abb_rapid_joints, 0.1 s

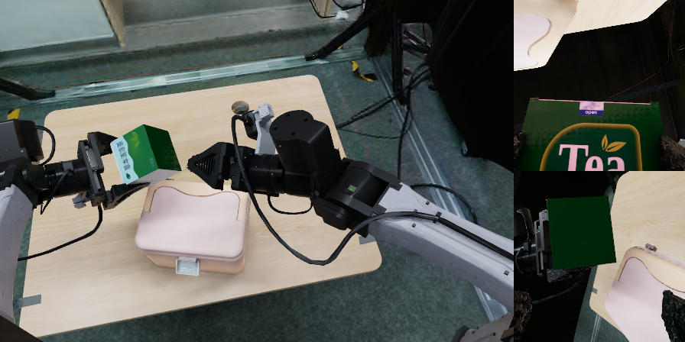R joints 41 99 87 -12 -17 54, 369 73 295, 47 79 -40, 22 -54 -81, 93. L joints 7 108 94 -50 65 -102, 432 209 244, 28 -88 -38, 95 19 25, 77. Camera 72 57 810, 47 -9 -88, -19 -98 0
T_ROB_R: MoveAbsJ [40.6,99.0,86.6,-11.9,-17.3,54.4], vmax, fine, tool0;
T_ROB_R: g_MoveTo 93.2;
T_ROB_L: MoveAbsJ [7.1,108.5,94.0,-50.2,65.5,-101.6], vmax, fine, tool0;
T_ROB_L: g_MoveTo 77.4;

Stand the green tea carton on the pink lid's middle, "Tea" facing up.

T_ROB_R: MoveAbsJ [37.7,89.1,81.0,-18.0,-19.7,49.0], vmax, fine, tool0;
T_ROB_R: g_MoveTo 93.5;
T_ROB_L: MoveAbsJ [4.2,105.9,94.6,-52.5,58.2,-95.1], vmax, fine, tool0;
T_ROB_L: g_MoveTo 72.2;
